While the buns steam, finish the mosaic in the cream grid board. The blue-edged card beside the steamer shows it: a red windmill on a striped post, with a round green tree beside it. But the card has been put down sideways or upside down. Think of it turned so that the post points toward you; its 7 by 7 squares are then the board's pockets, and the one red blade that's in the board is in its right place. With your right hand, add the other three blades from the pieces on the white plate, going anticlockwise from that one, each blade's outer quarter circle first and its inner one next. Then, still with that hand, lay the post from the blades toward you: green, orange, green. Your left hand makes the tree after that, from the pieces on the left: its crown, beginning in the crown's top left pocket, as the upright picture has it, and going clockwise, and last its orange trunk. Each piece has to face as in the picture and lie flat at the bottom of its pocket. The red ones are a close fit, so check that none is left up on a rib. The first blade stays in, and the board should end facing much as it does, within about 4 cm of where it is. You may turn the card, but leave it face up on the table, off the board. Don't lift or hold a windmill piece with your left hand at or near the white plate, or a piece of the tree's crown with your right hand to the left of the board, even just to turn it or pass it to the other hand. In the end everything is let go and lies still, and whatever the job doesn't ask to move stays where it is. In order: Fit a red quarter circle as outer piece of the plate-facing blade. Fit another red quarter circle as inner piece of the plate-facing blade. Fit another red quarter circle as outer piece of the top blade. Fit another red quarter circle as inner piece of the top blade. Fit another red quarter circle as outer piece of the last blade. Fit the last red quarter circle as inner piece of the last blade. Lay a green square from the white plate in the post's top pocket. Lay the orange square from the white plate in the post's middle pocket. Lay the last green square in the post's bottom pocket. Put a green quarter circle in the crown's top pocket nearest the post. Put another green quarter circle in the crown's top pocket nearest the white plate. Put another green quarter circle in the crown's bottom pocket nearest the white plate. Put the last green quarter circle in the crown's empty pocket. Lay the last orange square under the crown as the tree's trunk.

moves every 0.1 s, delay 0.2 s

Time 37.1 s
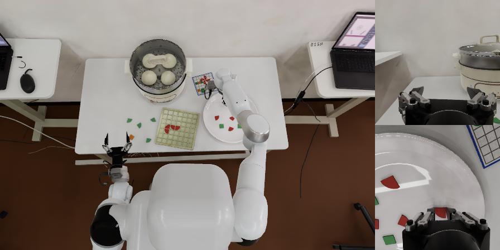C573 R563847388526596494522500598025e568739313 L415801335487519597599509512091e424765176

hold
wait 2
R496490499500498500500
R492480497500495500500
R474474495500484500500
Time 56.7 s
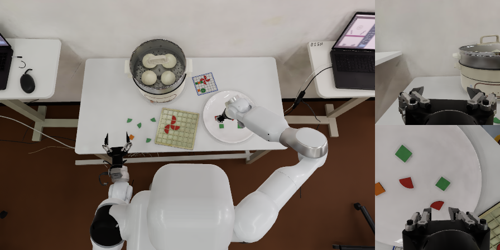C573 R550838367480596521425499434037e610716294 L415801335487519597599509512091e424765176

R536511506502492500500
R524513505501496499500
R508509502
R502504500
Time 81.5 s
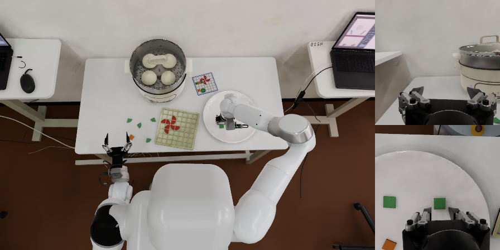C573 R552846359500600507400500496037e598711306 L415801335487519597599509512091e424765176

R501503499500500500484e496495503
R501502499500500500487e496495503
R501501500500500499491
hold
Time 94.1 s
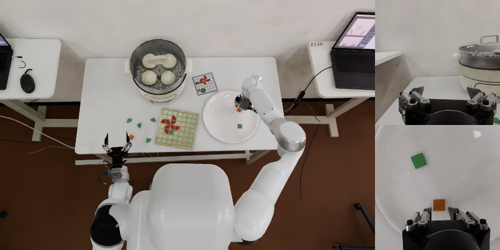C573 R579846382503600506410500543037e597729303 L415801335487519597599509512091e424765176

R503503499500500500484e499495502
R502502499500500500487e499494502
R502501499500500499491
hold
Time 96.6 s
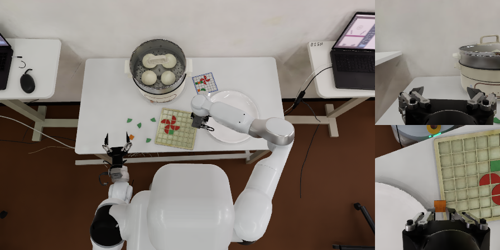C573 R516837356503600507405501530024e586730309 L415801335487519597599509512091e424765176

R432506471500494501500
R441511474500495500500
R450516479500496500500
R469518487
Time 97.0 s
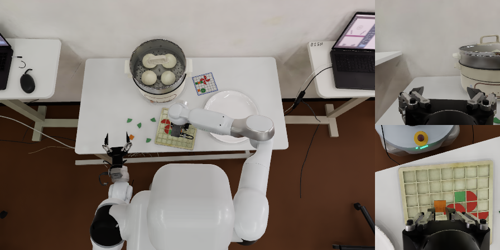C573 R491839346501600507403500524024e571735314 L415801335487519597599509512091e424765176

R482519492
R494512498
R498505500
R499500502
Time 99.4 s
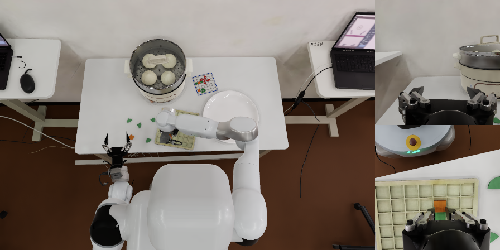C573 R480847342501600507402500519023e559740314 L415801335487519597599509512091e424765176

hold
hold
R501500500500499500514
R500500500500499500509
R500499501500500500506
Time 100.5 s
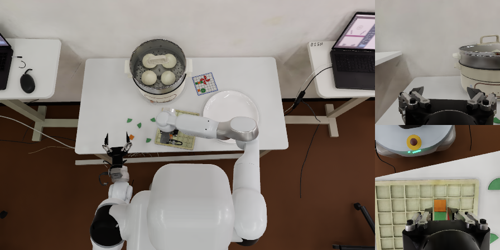C573 R480847342501600507402500518033e559740315 L415801335487519597599509512091e424765176

R500499509
R499501504500500500487
R499502502500500500487
R497502496500500500491
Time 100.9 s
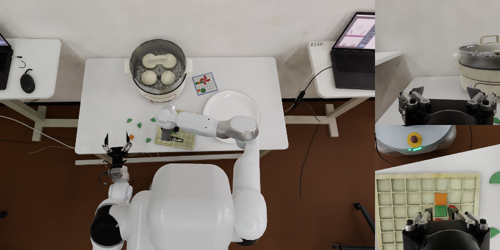C573 R481847345502600507402500518031e559739315 L415801335487519597599509512091e424765176

R497502493
R497501490
R498501490
R499499493
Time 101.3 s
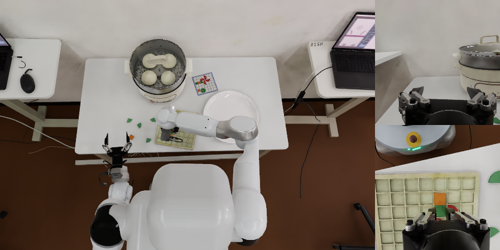C573 R480847345501600507402500519021e559739315 L415801335487519597599509512091e424765176

R501497496
R501498495499500500489
R500500494500500500489
R499502493500500500491
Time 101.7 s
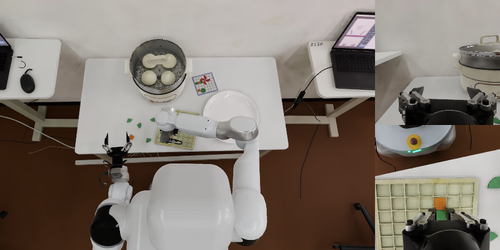C573 R480846342501600507402500518019e559740315 L415801335487519597599509512091e424765176

R499503492
R500505494
R500507497
R500506498
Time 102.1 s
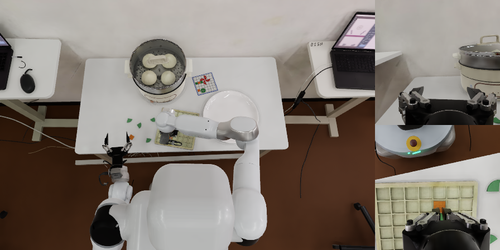C573 R479846340501600507402500518008e559740315 L415801335487519597599509512091e424765176

R500503498
R500502498
R500502498
R500502498
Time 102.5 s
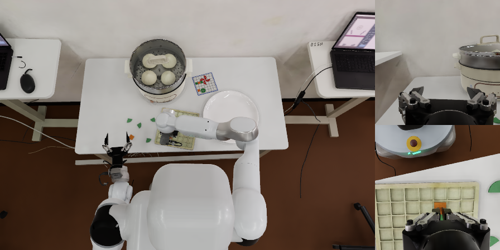C573 R479847340501600507402500518008e559740314 L415801335487519597599509512091e424765176

R500502498
R500502498
R500502498
R500498498
R500493498
R500490500500500500529
R500489504500500500529
R500492504500500500522
R500496502500500500506
hold
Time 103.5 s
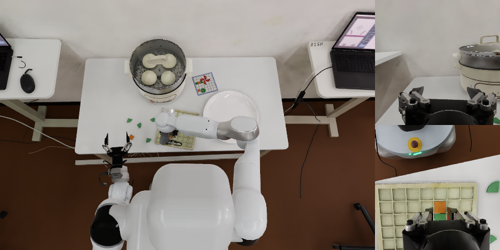C573 R479845340502600506402500518034e560739315 L415801335487519597599509512091e424765176

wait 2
R506500504
R511501507
R512502509
R510502507
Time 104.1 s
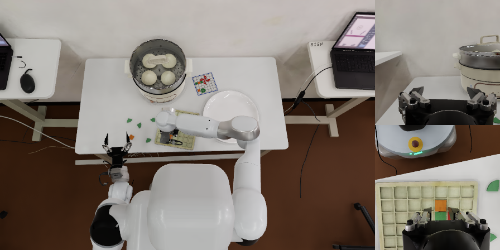C573 R481844341502600506402501517036e560739315 L415801335487519597599509512091e424765176

R509502506
R508501506
R506501505
R503503503
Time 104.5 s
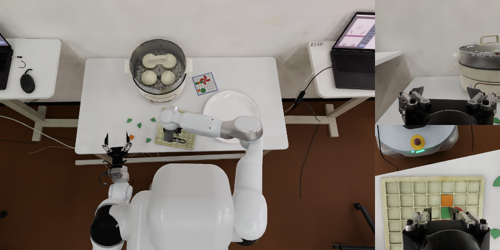C573 R484845343501600506402500518036e563738315 L415801335487519597599509512091e424765176

R502505502
R501506501
R500507499
R500505498
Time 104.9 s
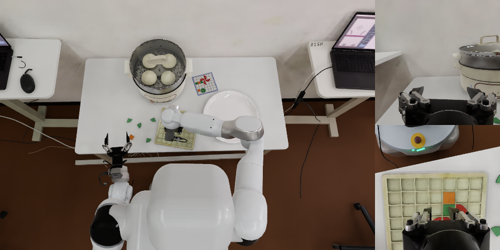C573 R485845344501600507402500518036e564738314 L415801335487519597599509512091e424765176

R499503498
R499502499
R499502499
R499502499
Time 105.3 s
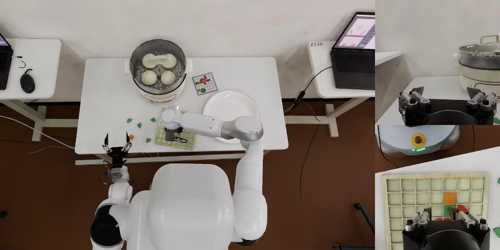C573 R485846344502600506402500518036e563739314 L415801335487519597599509512091e424765176

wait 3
R500501498
R500501496
R499501494
R499501493
R500498495
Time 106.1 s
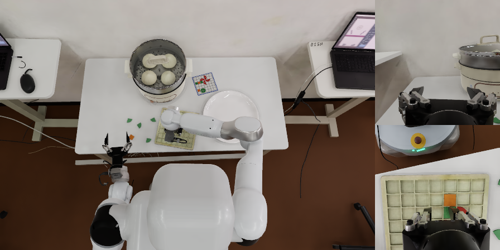C573 R485847343502600507402500518036e563739314 L415801335487519597599509512091e424765176

R501495497
R496495498500500500480
R491497498501500501480
R488498497500500501485
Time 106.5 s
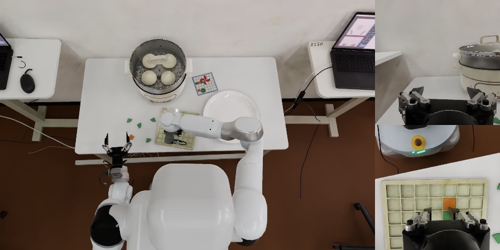C573 R485847341502600506402500518034e563739314 L415801335487519597599509512091e424765176

R491499498
R493500498500500500492
R494501498500500500492
R494502497500500500494
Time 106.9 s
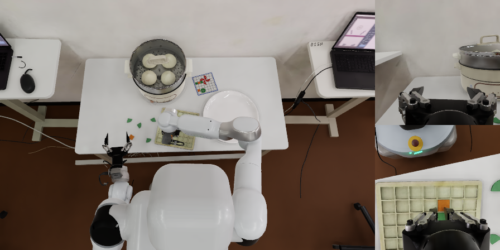C573 R481846340501600507402500518016e561740314 L415801335487519597599509512091e424765176

R497504499
R499506499
R500504500
hold
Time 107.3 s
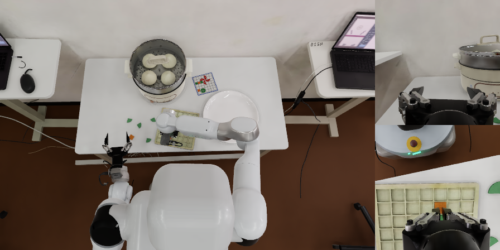C573 R480847340501600507402500517008e560740314 L415801335487519597599509512091e424765176

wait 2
R505491500500502500500
R509480501500504500500
R529473506500512500529
R547472513500520500529
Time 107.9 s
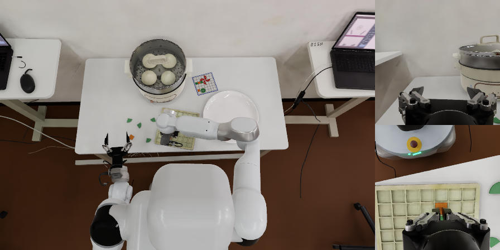C573 R480846339501600506402500519008e562740314 L415801335487519597599509512091e424765176

R563481515499525500522
R567487516499526500506
R570493514499526500500e552486482
R569496513500527500500e549486479
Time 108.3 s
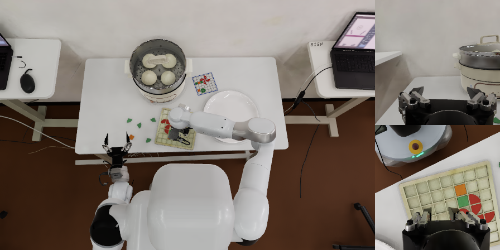C573 R497838342502600505411500545037e576736311 L415801335487519597599509512091e424765176

R570497514500527500500
R569497514500527501500
R569498513500527501500
R569499511499527500500
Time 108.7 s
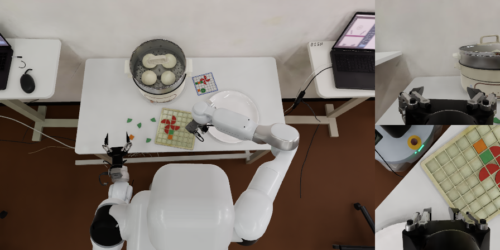C573 R523837347503600503433500574037e594732303 L415801335487519597599509512091e424765176

R569500512499527500500
R570501513500527501500
R569503512500527501500
R569504511500527500500
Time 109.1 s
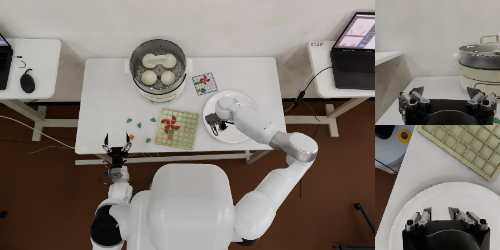C573 R547837351502600501464500593037e607730293 L415801335487519597599509512091e424765176

R559507510500523500500
R550510508500519500500
R532513505500513500500
R519514503500508500500
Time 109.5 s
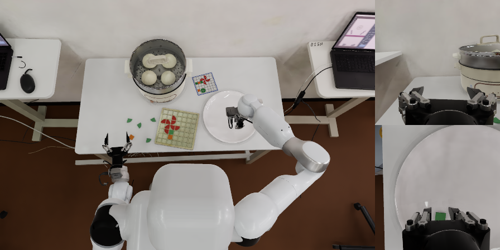C573 R570840355502600500497500600037e614730284 L415801335487519597599509512091e424765176

R507508501500503500500
R501502500e499506497
R498498501e500504498
R497499500
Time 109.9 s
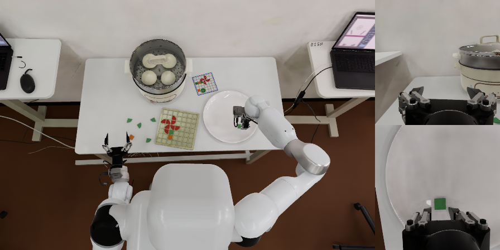C573 R578844356502600500507500600037e614732283 L415801335487519597599509512091e424765176

R498499500
R498498500
R499498501
hold
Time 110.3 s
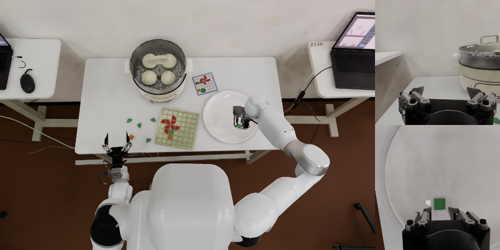C573 R578844356502600500507500600037e614733282 L415801335487519597599509512091e424765176

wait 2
R500504500
R500509500
R500511499
R500509498
R500506498499499500494
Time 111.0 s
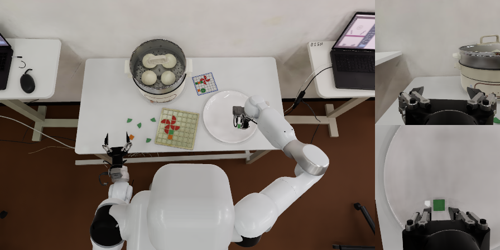C573 R577845356502600500506499600037e614733282 L415801335487519597599509512091e424765176

R500505499499499500494
R501503499500500500484
R501502499500500500487
R501502499500500500491
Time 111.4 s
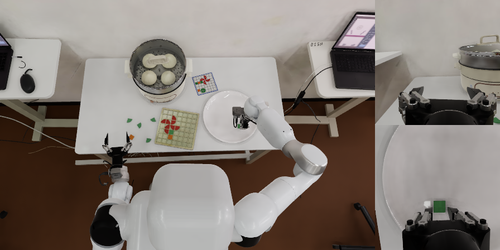C573 R577847356502600500506500600031e613734283 L415801335487519597599509512091e424765176

R501502498
R501501499
hold
R501501499500500500507
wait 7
R495490498500498500500
R490480496500496500500
R469474494500487500500
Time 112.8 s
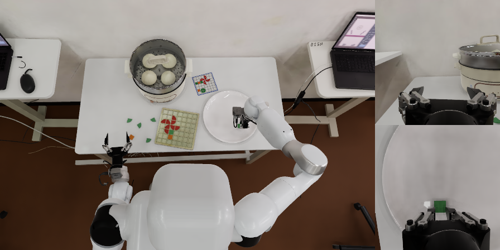C573 R577847356501600500505500600023e613734283 L415801335487519597599509512091e424765176

R451475492501480500500
R435482489501475501500
R431488488500474501500
R431493487500474500500
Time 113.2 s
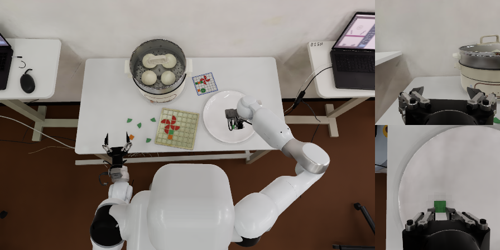C573 R565839352502600500486500599023e613731285 L415801335487519597599509512091e424765176

R430495487501473500500
R429496486500473501500
R429496486500473501500
R429497487501473501500
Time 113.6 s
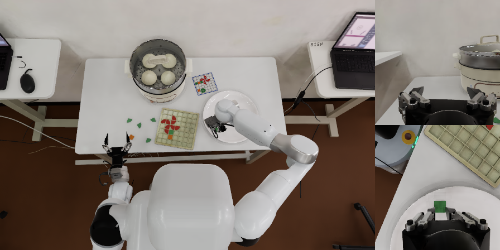C573 R540837347502600501452500588023e605732293 L415801335487519597599509512091e424765176

R428497485500473500500
R429498485500473500500
R429499487501473501500
R432502487501474500500
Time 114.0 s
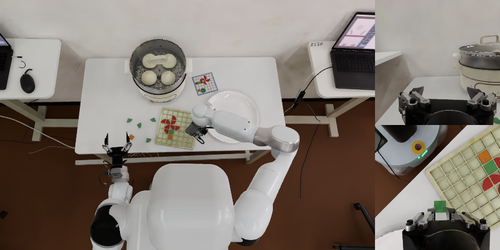C573 R514837341501600501423501564023e591735304 L415801335487519597599509512091e424765176

R433504486500475500500
R441509488500478500500
R450513491501482500500e452501513
R468516494501489500500e467501507
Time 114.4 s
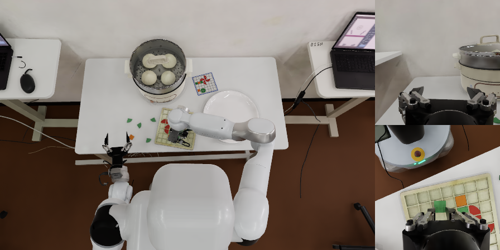C573 R489839336500600501406500534023e572737312 L415801335487519597599509512091e424765176

R482516497501494500500
R494509501
R498504499
R499500501
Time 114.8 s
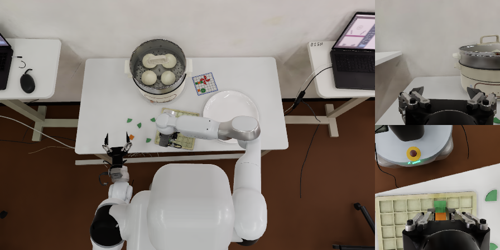C573 R479845334500600502402499520023e560738315 L415801335487519597599509512091e424765176

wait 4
R500501501
R501503500
R501503500
R501502499
hold
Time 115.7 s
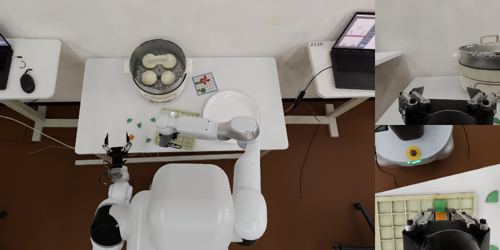C573 R478846334500600502402499520023e560739315 L415801335487519597599509512091e424765176

hold
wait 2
R500500500500500500514
R500500500500500500509
R500500500500500500506
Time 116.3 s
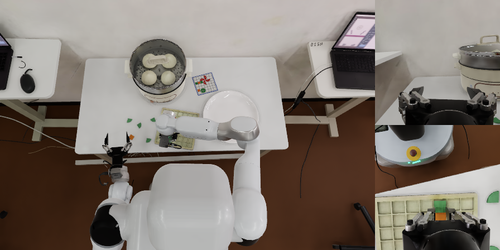C573 R478847334500600502402499520025e560739315 L415801335487519597599509512091e424765176

hold
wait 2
R501499505
R502498511
R502498513
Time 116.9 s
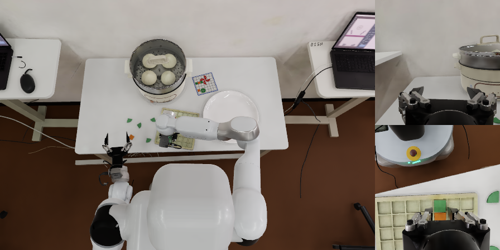C573 R479847334500600502402500520033e560739315 L415801335487519597599509512091e424765176

R501498512
R499499506500501500487
R498501502500501500487
R497500498500500500491
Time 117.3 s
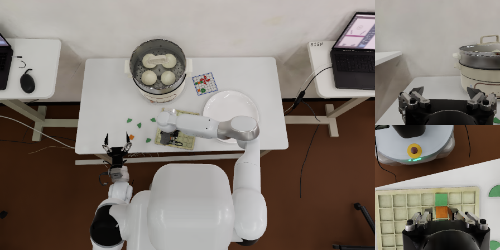C573 R480847338500600502402500520031e560739315 L415801335487519597599509512091e424765176

R498500495
R498500493
R498500492
R499497495
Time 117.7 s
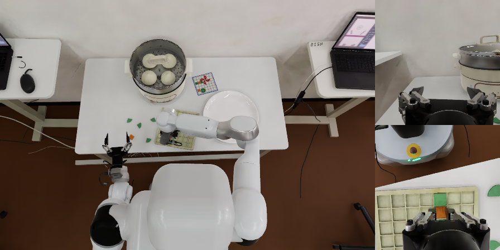C573 R479847337500600502402500520021e559739315 L415801335487519597599509512091e424765176

R500495497
R500497496500500500489
R500499495500500500489
R499500494500500500491
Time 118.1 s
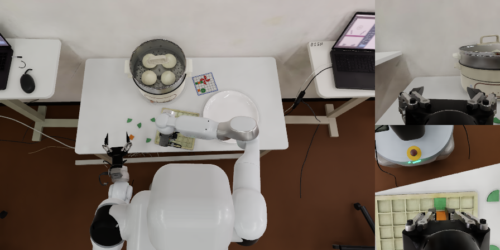C573 R479847335500600501402500520019e559739315 L415801335487519597599509512091e424765176

R500501494
R501504496
R501506498
R501505500
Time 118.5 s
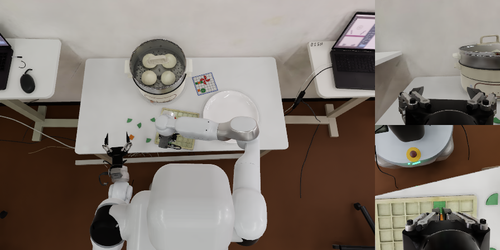C573 R478847333500600502402500519008e560739315 L415801335487519597599509512091e424765176

R500502500
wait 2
R502488501500501500500 L500502505497506499494
R504474501 L501504509493513499494
R519459505500505500540 L499506516489522501490e436485517
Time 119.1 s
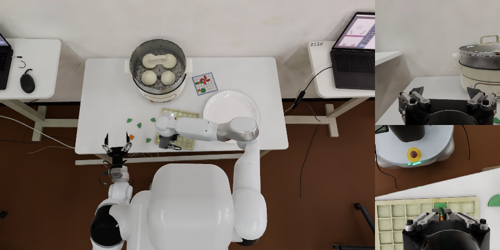C573 R478847332500600501402500520008e561739314 L415802335488520597599508510090e422765177

R533451509501509500540 L500510520486527501493e423482530
R551460513501514500540 L496513522484529504490
R560471513501516500534 L495516522483529505493
R569484513500517500522e558474483 L494518522483529508489
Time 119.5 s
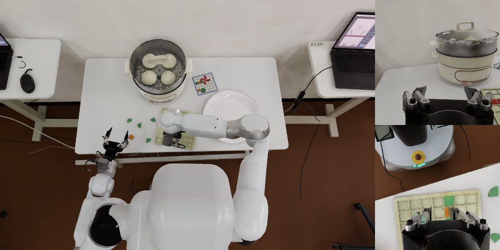C573 R487833333500600501404500528042e570733314 L417806341520537591597505476079e399759186

R570489512500517500512e555475479 L493520522483528510492
R573493514501518499500 L495523520483527512489
R571496512501518499500 L495524520483527514493
R571498510500518499500 L495524519484526516490
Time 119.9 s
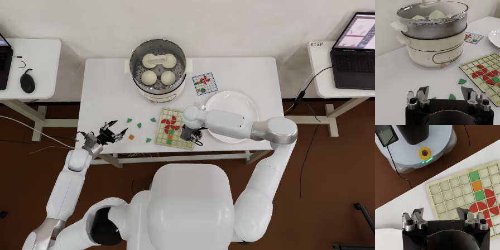C573 R511827336500600501413500549070e591725307 L418814349548561563577504437067e374750212

R570497510500518500500 L494522520486525518493
R570498511501518500500 L498523518487524520489
R570498510500518500500 L501521518489524521492
R570497509500518500500 L503521516491524522489
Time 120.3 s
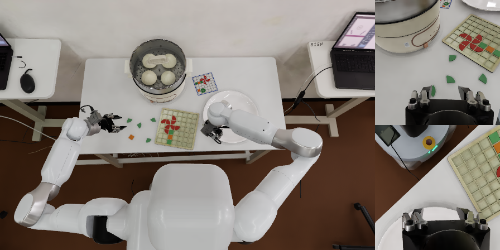C573 R537827340501600501427500568070e608721295 L417824356548584527547502412056e367747243

R570494511500519500500 L503521516492524523493
R569489509500518500500 L504523513495523525490
R567484510501518499500 L504523511497523525493e519493548
R559483510501515499500 L504521506498521522495e514490537
